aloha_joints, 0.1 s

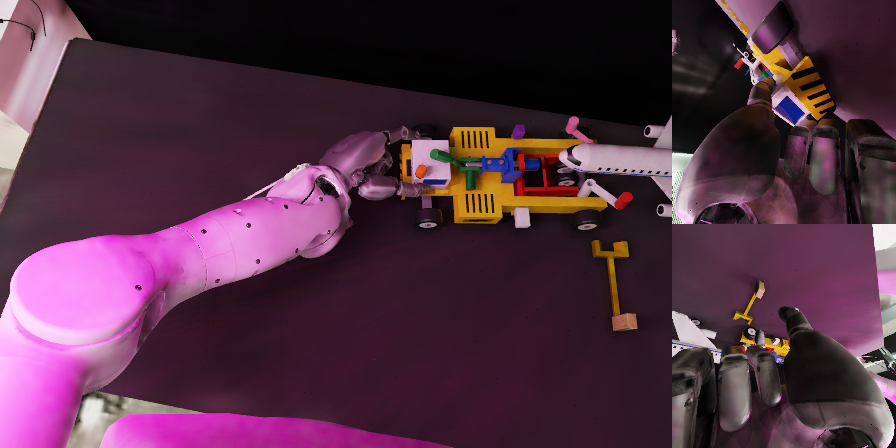R joints 152 -36 -121 111 -62 -38 9, 356 -418 164, 0 -1 -100, -100 4 0, 42, tips -51 -71 200, -48 -122 200, -26 -78 97, -6 -81 91, 13 -87 80. L joints 66 -10 -17 47 -44 -28 8, 562 -75 57, 11 -81 -57, 97 22 -11, 64, tips -57 63 195, -60 141 196, -28 80 95, -8 83 91, 11 89 80. Camera 220 2 802, 30 5 -95, 16 -99 0
[1.154, -0.167, -0.291, 0.814, -0.766, -0.494, 0.133, 0.67, -0.057, 0.063, 0.195, -0.060, 0.141, 0.196, -0.028, 0.080, 0.095, -0.008, 0.083, 0.091, 0.011, 0.089, 0.080, 2.651, -0.627, -2.109, 1.940, -1.087, -0.659, 0.154, 0.44, -0.051, -0.071, 0.200, -0.048, -0.122, 0.200, -0.026, -0.078, 0.097, -0.006, -0.081, 0.091, 0.013, -0.087, 0.080]

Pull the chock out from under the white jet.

[1.152, -0.155, -0.290, 0.802, -0.763, -0.491, 0.132, 0.22, -0.057, 0.062, 0.196, -0.060, 0.141, 0.196, -0.028, 0.080, 0.095, -0.009, 0.083, 0.091, 0.011, 0.089, 0.080, 2.644, -0.617, -2.111, 1.940, -1.075, -0.668, 0.159, 0.47, -0.051, -0.071, 0.200, -0.048, -0.122, 0.200, -0.026, -0.078, 0.097, -0.006, -0.081, 0.091, 0.013, -0.087, 0.080]
